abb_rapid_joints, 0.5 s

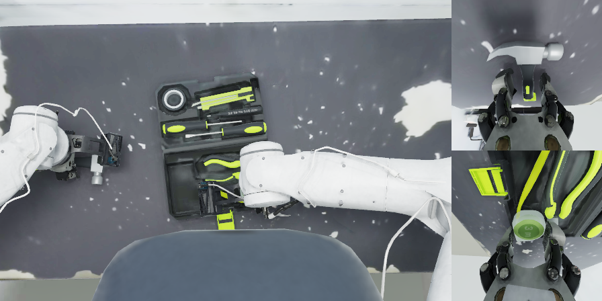R joints -19 -59 -14 -102 -36 -13 72, 286 -82 42, 0 1 -100, 100 9 0, 61. L joints 39 -38 -16 -85 66 -52 -45, 370 319 22, 1 0 -100, -100 10 -1, 52. Camera 183 -12 1067, 19 -1 -98, -4 -100 0
T_ROB_R: MoveAbsJ [-19.1,-59.5,-13.7,-102.2,-35.8,-12.8,72.0], vmax, fine, tool0;
T_ROB_R: g_MoveTo 60.6;
T_ROB_L: MoveAbsJ [39.4,-38.4,-15.9,-85.3,65.6,-52.0,-44.8], vmax, fine, tool0;
T_ROB_L: g_MoveTo 52.0;

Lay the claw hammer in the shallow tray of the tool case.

T_ROB_R: MoveAbsJ [-19.1,-59.6,-14.0,-102.3,-36.3,-12.7,71.9], vmax, fine, tool0;
T_ROB_R: g_MoveTo 76.5;
T_ROB_L: MoveAbsJ [39.4,-38.7,-15.7,-84.7,65.7,-52.0,-44.3], vmax, fine, tool0;
T_ROB_L: g_MoveTo 0.0;
